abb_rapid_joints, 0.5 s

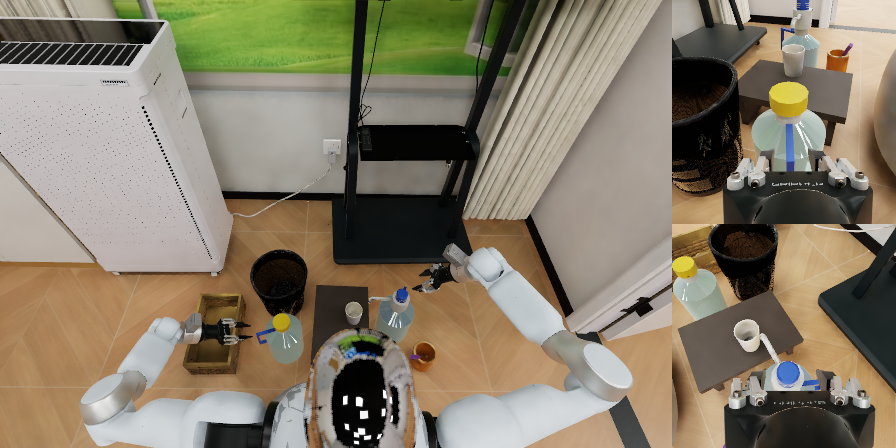R joints 4 24 -49 90 41 -34 -48, 532 -254 452, 25 47 -85, 88 -48 0, 61. L joints 47 -26 21 -61 -42 -26 59, 404 348 261, 28 -77 -58, -94 -34 0, 41. Camera -104 36 1549, 63 0 -78, 4 -100 2
T_ROB_R: MoveAbsJ [3.7,24.1,-49.4,89.6,41.2,-34.4,-47.8], vmax, fine, tool0;
T_ROB_R: g_MoveTo 60.9;
T_ROB_L: MoveAbsJ [47.4,-25.9,20.9,-60.8,-41.6,-26.0,58.8], vmax, fine, tool0;
T_ROB_L: g_MoveTo 41.3;

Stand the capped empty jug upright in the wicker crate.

T_ROB_R: g_MoveTo 61.4;
T_ROB_L: MoveAbsJ [47.0,-27.8,21.4,-59.8,-40.2,-25.5,57.7], vmax, fine, tool0;
T_ROB_L: g_MoveTo 40.2;
